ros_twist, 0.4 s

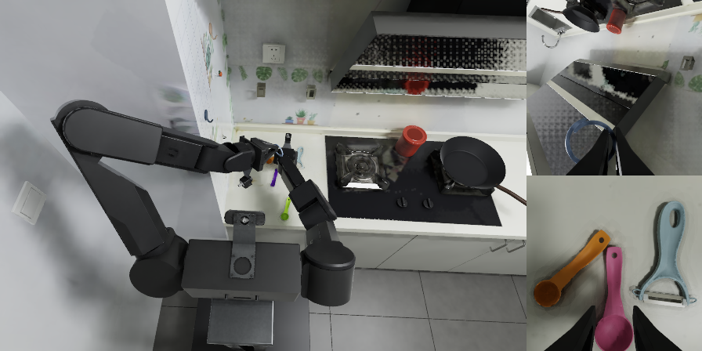R 619 -124 59, 46 -4 -89, -9 -100 0, 31. L 341 -60 534, 51 -76 -40, 69 64 -34, 6. Camera -185 -45 1271, 51 1 -86, 5 -100 1

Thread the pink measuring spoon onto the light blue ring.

right_twist: {linear: {x: 0.000, y: 0.000, z: 0.000}, angular: {x: 0.00, y: 0.00, z: 0.00}}
right_gripper: {position: 0.032}
left_twist: {linear: {x: -0.005, y: -0.002, z: 0.000}, angular: {x: 0.00, y: 0.00, z: 0.00}}
left_gripper: {position: 0.000}
